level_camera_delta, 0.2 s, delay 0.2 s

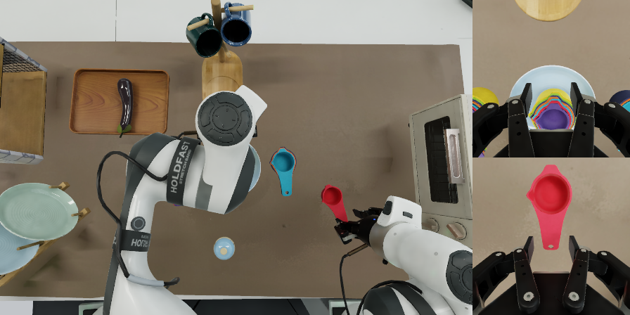R 318 695 -93, -6 99 12, 90 0 44, 54. L -22 630 130, -2 99 14, 100 1 8, 50. Camera 753, 0 99 11, 100 0 0

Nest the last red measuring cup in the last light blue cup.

R499525502501500500499 L500500500500500500499
